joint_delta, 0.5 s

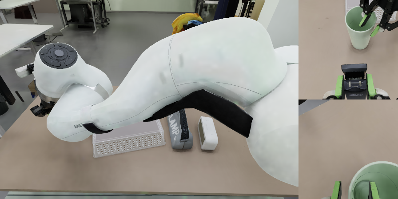R joints 63 33 0 -85 -19 155 24, 390 346 153, 39 49 -78, 81 -58 5, 35. L joints -5 -27 37 -126 -26 94 110, 392 512 288, 16 -66 -74, -97 -23 0, 26. Camera -62 3 566, 78 -1 -62, 0 -100 2

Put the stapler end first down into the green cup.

R490335502384534419512510 L500500500500500500500474
